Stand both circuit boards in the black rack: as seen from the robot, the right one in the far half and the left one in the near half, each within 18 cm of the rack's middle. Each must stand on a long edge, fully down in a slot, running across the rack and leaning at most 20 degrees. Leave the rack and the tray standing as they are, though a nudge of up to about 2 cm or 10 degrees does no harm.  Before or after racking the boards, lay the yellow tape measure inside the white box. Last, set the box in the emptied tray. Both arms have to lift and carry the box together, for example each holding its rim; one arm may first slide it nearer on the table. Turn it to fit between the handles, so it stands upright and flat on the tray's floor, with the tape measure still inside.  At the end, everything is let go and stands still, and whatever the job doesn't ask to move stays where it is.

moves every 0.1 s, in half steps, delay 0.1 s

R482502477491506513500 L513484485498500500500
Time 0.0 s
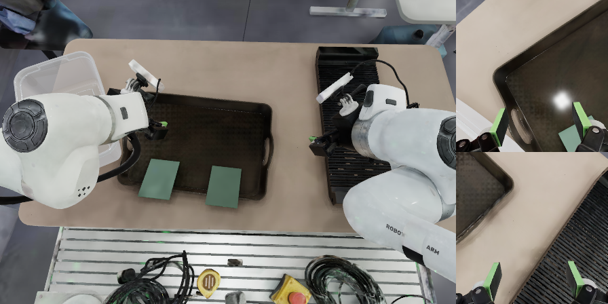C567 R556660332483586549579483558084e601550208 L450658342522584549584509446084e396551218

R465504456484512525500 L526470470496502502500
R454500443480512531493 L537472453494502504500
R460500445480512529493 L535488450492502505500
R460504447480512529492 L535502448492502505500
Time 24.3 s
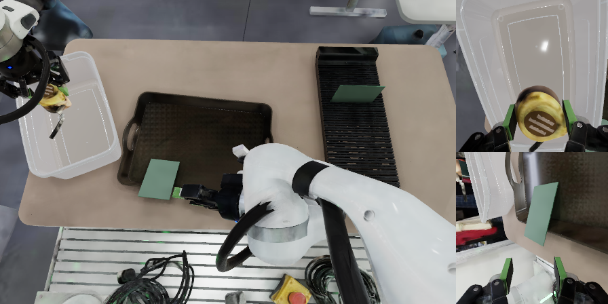C567 R469667293418552522551585490055e579554224 L392649350500600500593500536062e396552234

R484506507500504502500
R486508507
R482516505500504502500
R482514503
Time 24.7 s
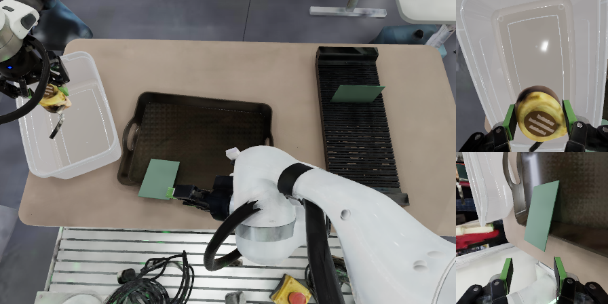C567 R465669294418551524550586488055e574556224 L392649350500600500593500536062e396552234

R488508503498502502500
R488508503
R486510503498502502500
R486510505
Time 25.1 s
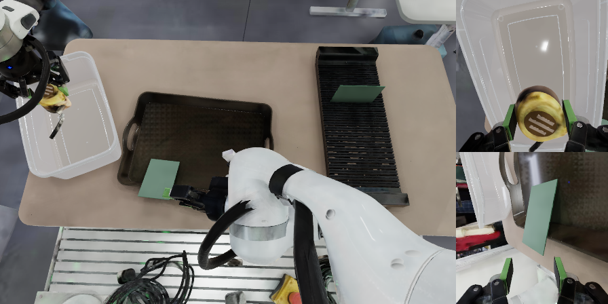C567 R463671294417551525549586486055e570557224 L392649350500600500593500536062e396552234

R492506503
R496502500
hold
hold
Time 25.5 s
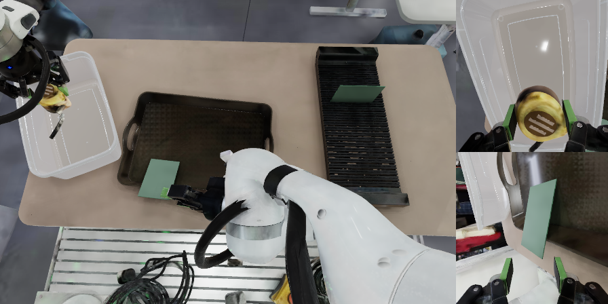C567 R462672294417550525548586485055e567558225 L392649350500600500593500536062e396552234

R480508505 L500526500
R465518510 L500552500
R457528513 L500570502
R459526511 L500564504
R475512510 L500556502
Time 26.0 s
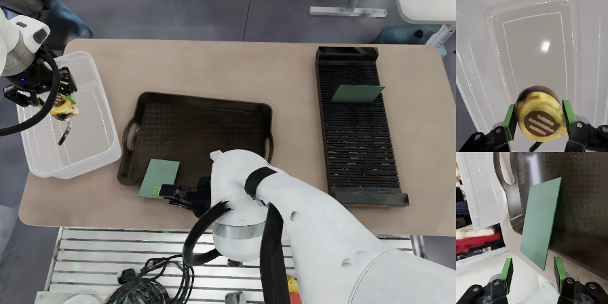C567 R455676296417550525548586486055e561562225 L392660350500600500593500536062e396553237

R484506507 L500560500
R496502502500502500460 L498564502
R498498500500502500460 L498562502
R500498500500500500460 L500558502
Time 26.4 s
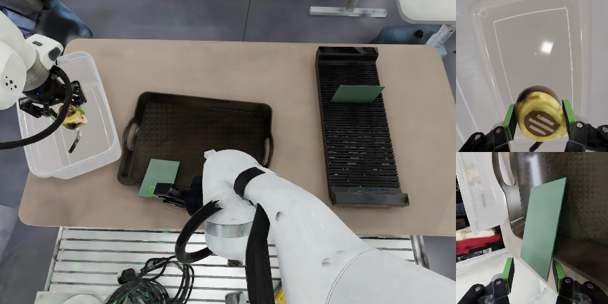C567 R452678297417550525548587485047e558564225 L392672350500600500593500536062e396554242

R500498500500500500460 L500556502
R500496500500500500467 L500542502
R500496500500500500476 L498530502
R500496500500500500485 L500510502
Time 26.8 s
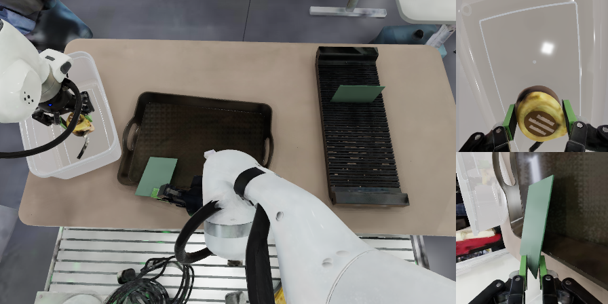C567 R452677297417550526548587485011e558563225 L392683350500600500593500536062e396556248

R502502500500500498493 L500506502
R512484497500500496495 L500504502500500500522
R518456497500500496495 L500504502500500500522
R526434498 L500504502500500500522
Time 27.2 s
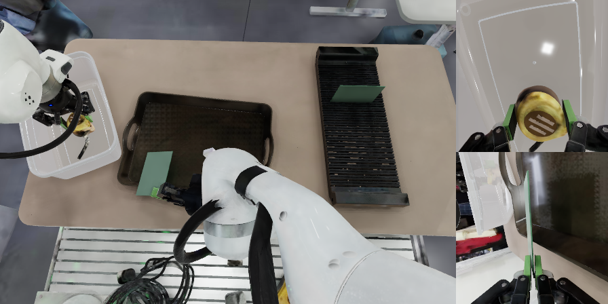C567 R452675297417549526547587486005e559563225 L392683350500600500593500536062e396556248

R524430498500496500500 L500502500498500500515
R536446504504490496500 L500470500498500500507
R551458507508486493500 L500440500
R561472508509482491498 L500422498
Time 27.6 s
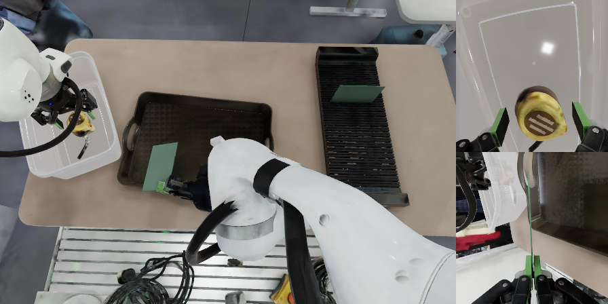C567 R459662298418552524551585490002e572556224 L392680351500600500593500536084e396555247

R563480510509480491498 L500428494
R565490512509478489498 L500436498
R565492512509478489498 L500432498
R565492510509478491498 L498430500500502500500
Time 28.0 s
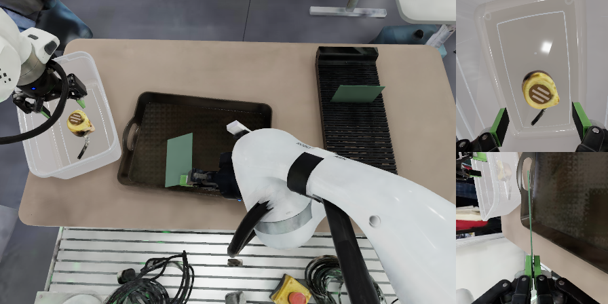C567 R473659301420557517559581505002e583553225 L392665351500600500593500536084e396553240

R565492510509478491498 L496432500500504500500
R565492510509480489498 L491446511498518498500
R565492510509480489498 L485454521496530496500
R565492510511478489498 L480478529498536494495
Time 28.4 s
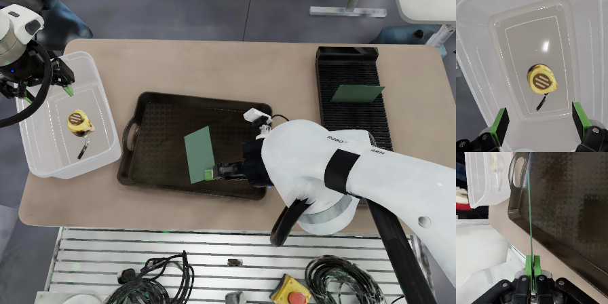C567 R487659304423563510564574521002e593551225 L391652352500600500596500527084e396553237

R567494511509478489498 L480496531498538494495
R567492511509480489498 L482506529498538496494
R565492510509480489498 L482502531498536496500
R565494510511478489498 L482498531498536494500
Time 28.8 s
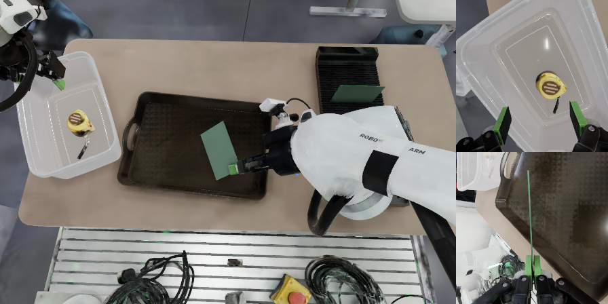C567 R501658307428569504565566537002e602551224 L387651359502600498600498499077e395554243

R567494509509478489498 L480500529498538494500
R567494511509480489498 L480502529498538494495
R567494511511480489498 L482502529498538496495
R565492512511478489498 L480500529498536496494
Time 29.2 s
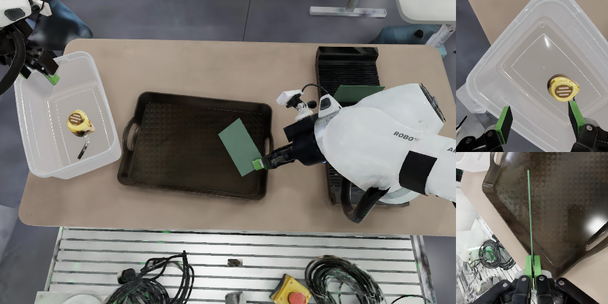C567 R515658309434575500564557552002e608551222 L382651365504600496596495471074e394557251

R567494509509478489498e515500483 L480500531498536494500
R567494511509478489498e513500483 L482500531496538494495
R565492512511480489498 L480502531496538494500
R563492512511480489498 L482500531498538496495
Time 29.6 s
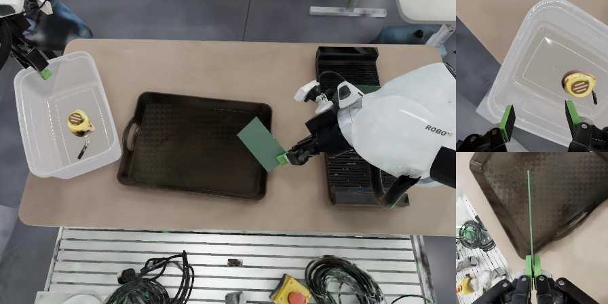C567 R529658312441581496559546566002e612551219 L378652371505600493584492446068e392561259

R567492511511480489498 L482500529498536494500
R569494513511478489498 L480500529498536494500
R567492511511478489498 L480500531498538494500
R567494511509480489498 L482500531498538494500
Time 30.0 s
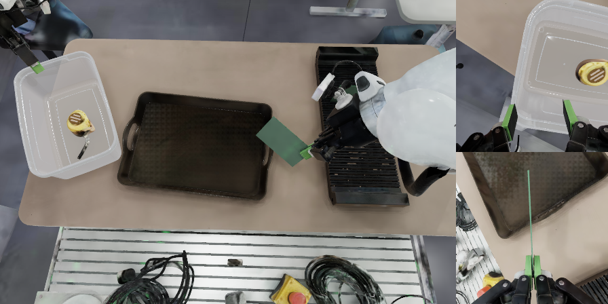C567 R543657315449586496552535578002e615551217 L373652377505599490565489425064e390566267

R567494513509480489498 L482500529498538496500
R565494514511480489498 L478500532498538496493
R565492512511480489498 L478500532498536496493
R569492511511480489498 L487498517498520496495
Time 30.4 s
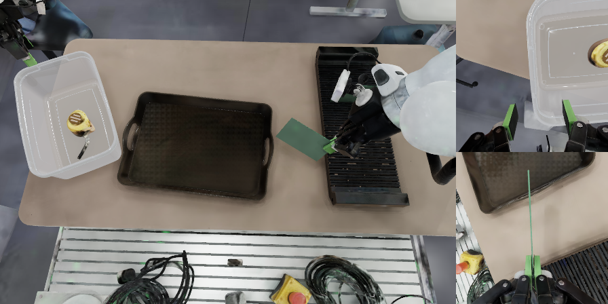C567 R557657318457590496542524588002e617551215 L369653384505599488541487410059e388571274

R569492511511478489498 L498498504
R567494513511478489498 L504496498
R565496512511480489498 L502498498
R567494513511480489498
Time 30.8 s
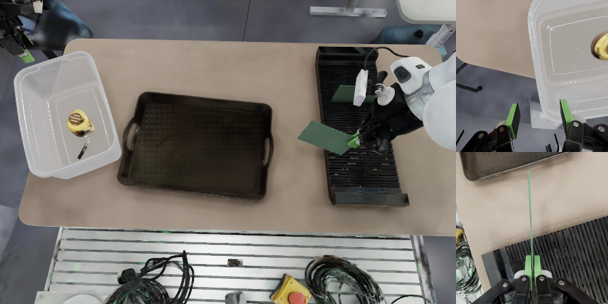C567 R572656321466594498529513595002e619552213 L368653385505599487536486408056e387574277

R567494511511480489498
R567494511509480489498
R567494511511480489498
R539494507506488494498
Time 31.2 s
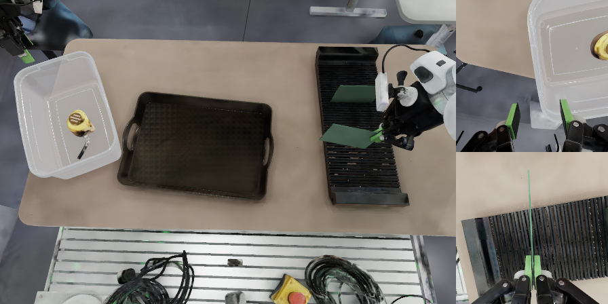C567 R586656324474597502515502599002e621552211 L368653385505599486536486408056e387574277

R532502504506492496498e496500496
R534512506506490496498
R543514507506490494498
R520506503502494498498
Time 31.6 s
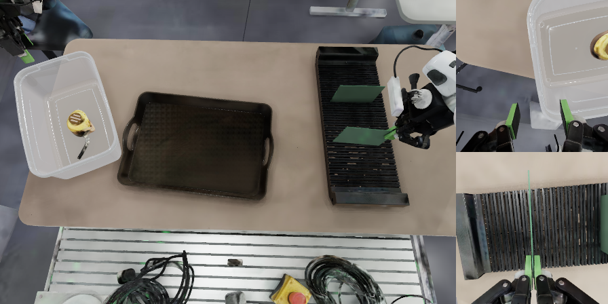C567 R594657325478597504508498600002e620552211 L368653385505599486536486408056e387574277

R508510501
R508516501
R508520501
R504514502
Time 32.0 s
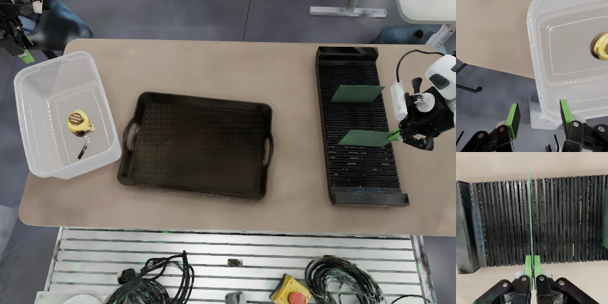C567 R597660326479598504506497600002e620552212 L368653385505599486536486408056e387574277

R504510502
R506510502
R504512502502498500498
R504512502
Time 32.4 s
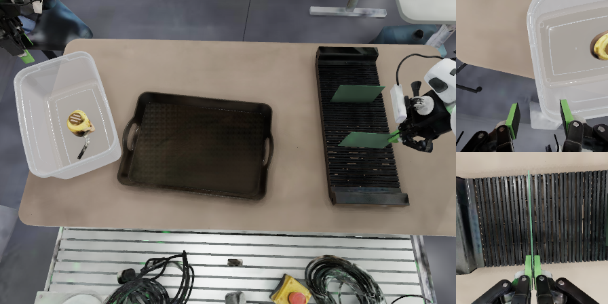C567 R598663326479598504506497600002e619552213 L368653385505599486536486408056e387574277

R502506500
hold
hold
hold
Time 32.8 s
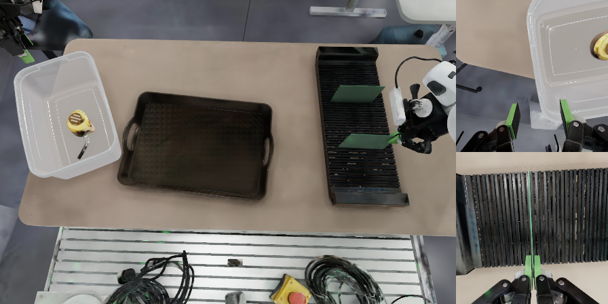C567 R599664326479598504505497600002e619552214 L368653385505599486536486408056e387574277

R498504506
R499508510
R501510510500498500498
R500510506
R500510502
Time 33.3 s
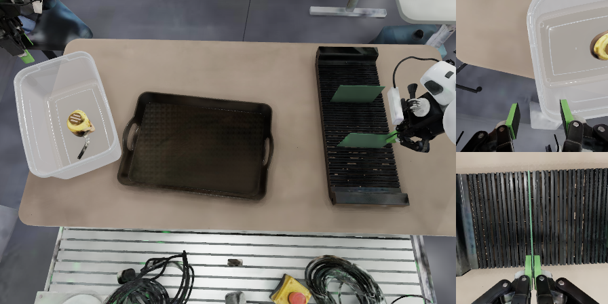C567 R599665327479598504504497600002e618552215 L368653385505599486536486408056e387574277

R500514502
R498514502
R498508502
R498508500
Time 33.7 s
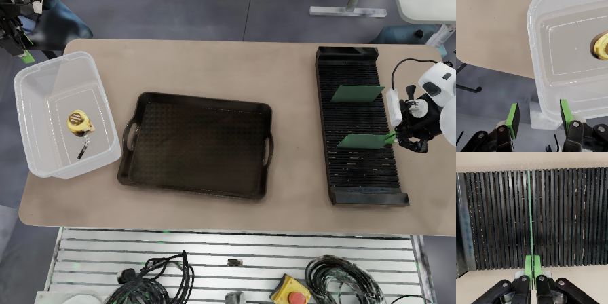C567 R599667327479598504504496600002e617551217 L368653385505599486536486408056e387574277

R498508500
R498508500
R498508500
R498508500
R498508500
R498508500
R498508500
R498508500
R498508500
R498508500
R500508500
R500506502
R498506504
R499506508
R499506510
R501506508
R500506506
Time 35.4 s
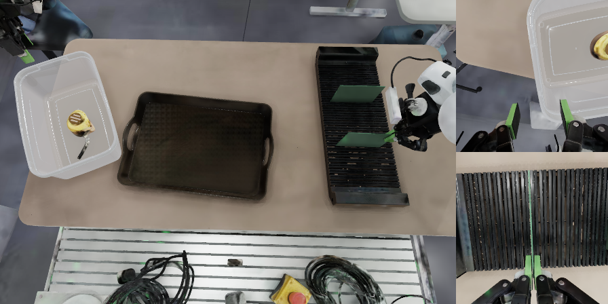C567 R599667328479598504504497600002e616551218 L368653385505599487536486408056e387574277

R498504506500500498498
R496504504500500496498
R494506502499500490498
R494506500501500486498
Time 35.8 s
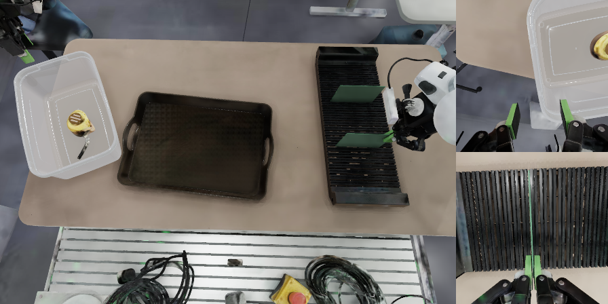C567 R598668328481598504504497600002e615551219 L368653385505599487536486408056e387574277

R496506500501502490498
R498506500
R498506500
R498506500
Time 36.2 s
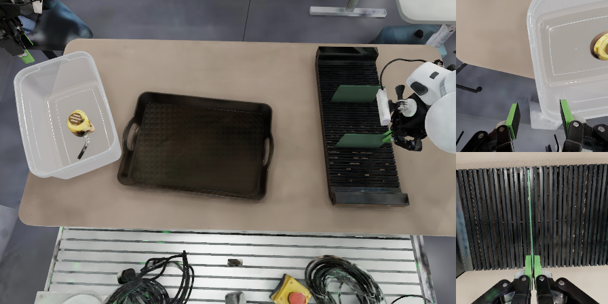C567 R598668328486599504504497600002e614551219 L368653385505599487536486408056e387574277

R498504500
R498504500
R498504500
R498504500
R496504500
R498504500
R498504500
R496504500
R498504500
R498504500500500500540
R498502500500500500540
R498500500500500500536
R498498500500500500528
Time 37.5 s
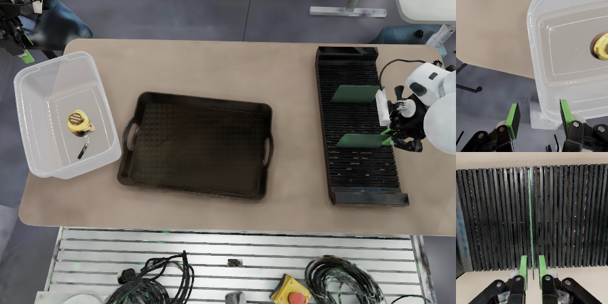C567 R598669328486599504504497600019e614551219 L368653385505599487536486408056e387574277

R504468500500500500526
R506440498500500500517
R504422494498500500515
R495430490498500500506
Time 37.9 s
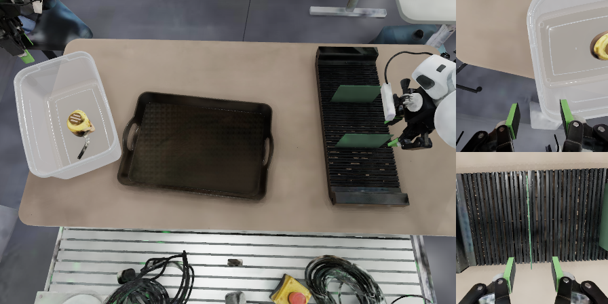C567 R598661329486599505504496600049e617551216 L368653385505599487536486408056e387574277

R468456494500496500507
R445472494
R433488493500496500500
R433492493500494502500
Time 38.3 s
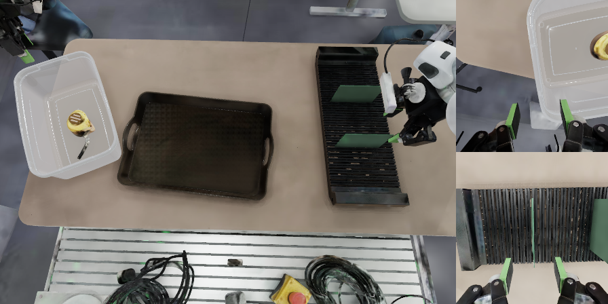C567 R590652328485599505502496600056e619552212 L368653385505599487536486408056e387574277

R435494492
R435494494500496502500
R432494497502494500500
R434494499502494502500
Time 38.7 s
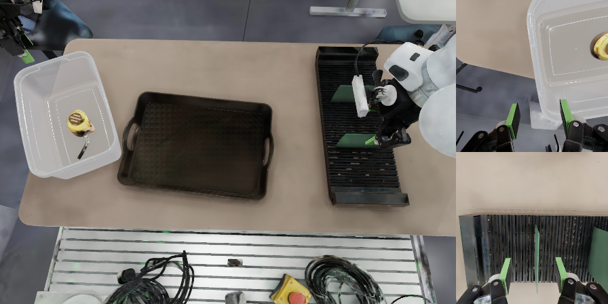C567 R575651326484599505497495600057e617551213 L368653385505599487536486408056e387574277

R434494497
R434494497500496502500
R434494497500494500500
R434496497500496502500
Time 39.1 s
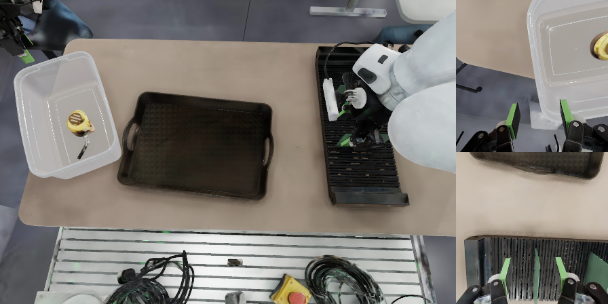C567 R561650325483598505493494600057e614551215 L368653385505599487536486408056e387574277

R434496497500496502500
R434496497500494502500
R434496499
R432496499500496500500
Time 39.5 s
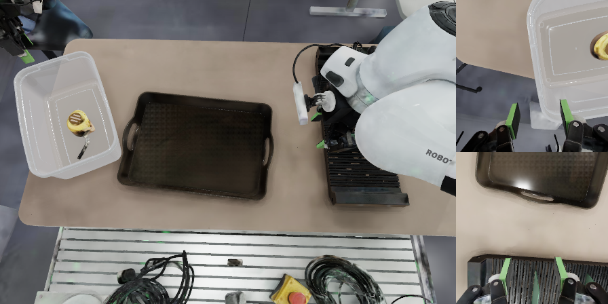C567 R546650324481598505490493599057e610550218 L368653385505599487536486408056e387574277

R432496499502494502500
R432496497
R436498496500496502500
R434498497500494500500
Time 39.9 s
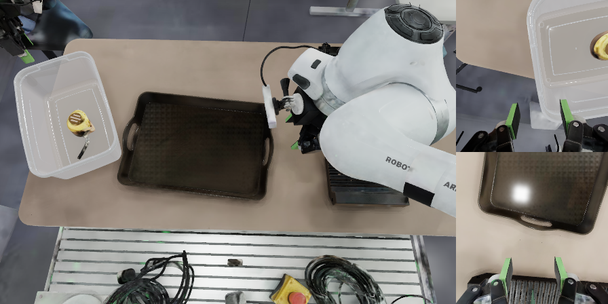C567 R532649323480598505486492599057e604550221 L368653385505599487536486408056e387574277

R432498499500494502500
R432498499
R432500499500496502500
R432500499500494502500
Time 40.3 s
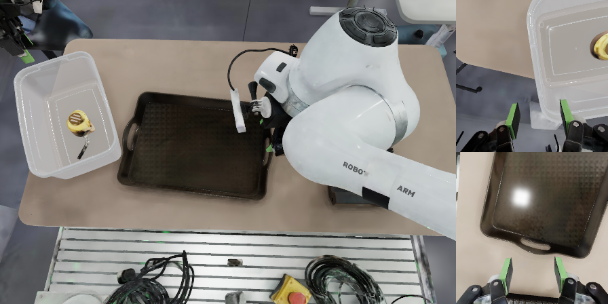C567 R518649322479598505483491598057e596551225 L368653385505599487536486408056e387574277

R432500497500494502500
R434498499500494502500
R432498497502494502500
R432498499
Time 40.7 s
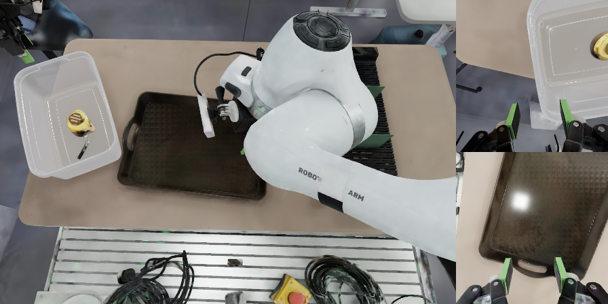C567 R505650321478597504479491597057e590552227 L368653385505599487536486408056e387574277

R432500497500496500500
R432498499500494500500
R432500499500494502500
R434498497500494502500
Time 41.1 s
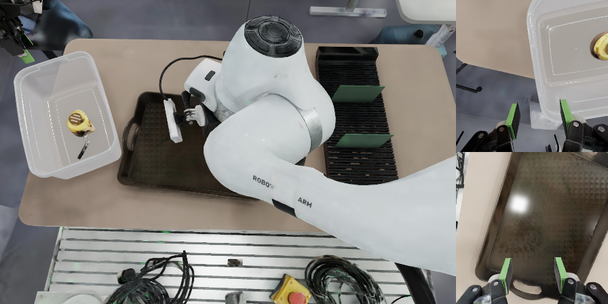C567 R488650320477597505475489596057e580555230 L368653385505599487536486408056e387574277

R434500497
R432500497500496500500
R432502497498496500500
R434502497498496502500
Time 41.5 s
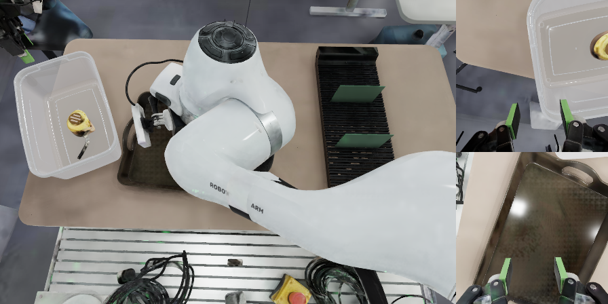C567 R474651319475597505472488595057e571559233 L368653385505599487536486408056e387574277

R434502499500494502500e466524524
R432502497e466526524
R432502501500496500500
R432502499
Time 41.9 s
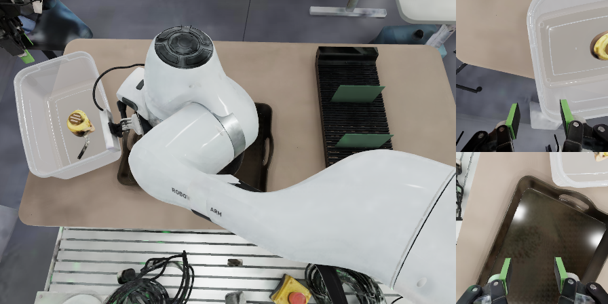C567 R460652318474596504469488594057e564564237 L368653385505599487536486408056e387574277

R432502497500496500500
R434502497
R434504499500496500500
R432504499
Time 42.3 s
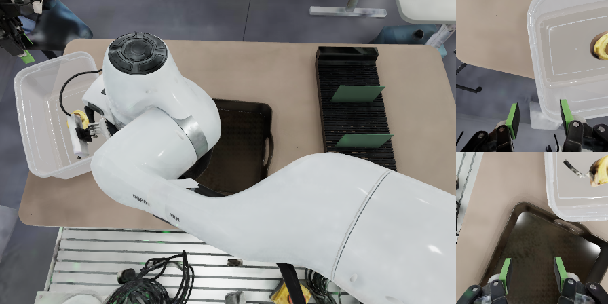C567 R445653317473596504466487593057e555571240 L368653385505599487536486408056e387574277

R432504499498496500500
R432504497500496500500
R438502498500496502500
R448502498
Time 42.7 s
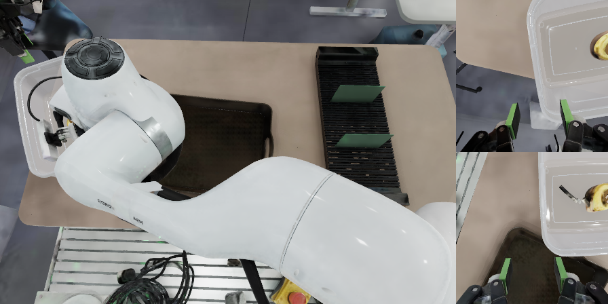C567 R431655316472596503464487592057e546581244 L368653385505599487536486408056e387574277

R462500501
R480496501
R482496499
R484498499500498500500
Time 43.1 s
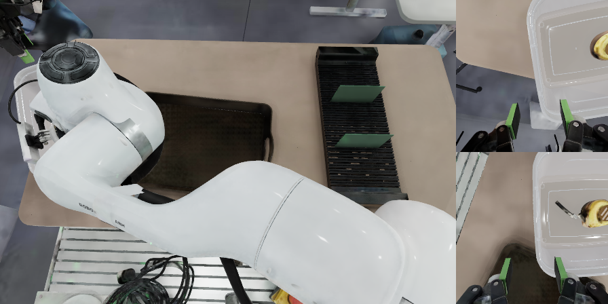C567 R423656316471596503463486592057e541589246 L368653385505599487536486408056e387574277

R480500499
R484502501
R486498501
R488496499
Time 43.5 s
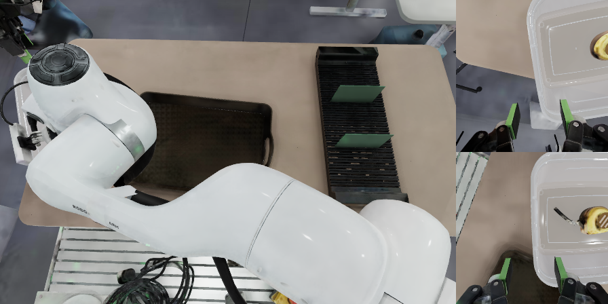C567 R420656316471596503463486592057e539593247 L368653385505599487536486408056e387574277

R488498501500498498500
R488498501
R492498503
hold
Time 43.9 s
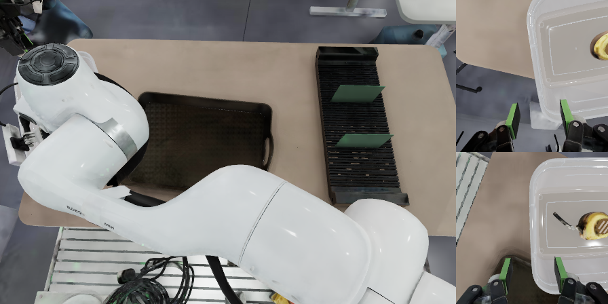C567 R417656316471596502462486591057e537598248 L368653385505599487536486408056e387574277

R504496500
R504496500
R504496500
hold
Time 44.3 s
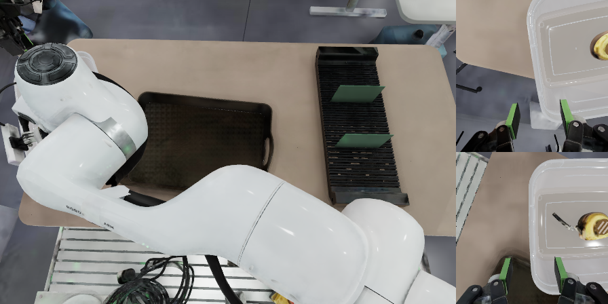C567 R417656316472596502462486591057e536599249 L368653385505599487536486408056e387574277

hold
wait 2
R494522500 L498520496
R488546499 L495540492
R482562501 L495552490500498500500
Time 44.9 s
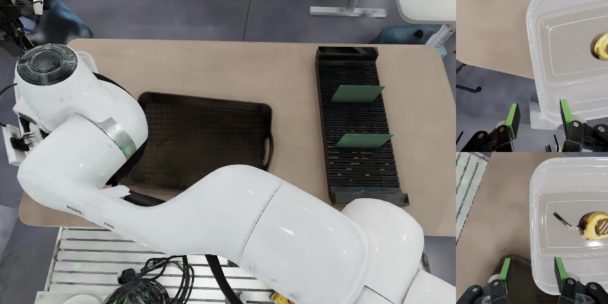C567 R417659316472596502462487591057e536600249 L368655385505599486536485408056e387574277

R480558501502502502500 L495548490502496500500
R488526501 L495542490
R496506500 L495546490500498500500
R500494502500502500460 L498528494500498500460
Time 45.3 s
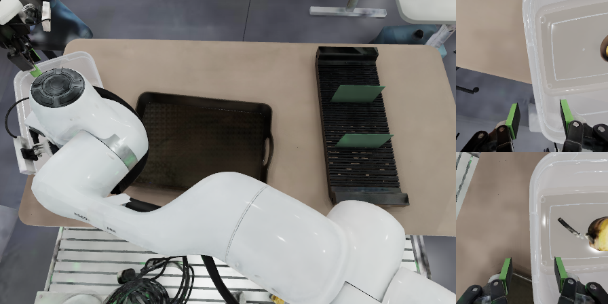C567 R414668316472596503462486592057e534605249 L367665382505599487538486408056e386573276

R502498502500500500460 L500508500500500500460
R500502500500500500460 L500494502500500500460
R500502502500500500460 L500496500500500500460
R498500502500500500466 L500500502500500500464
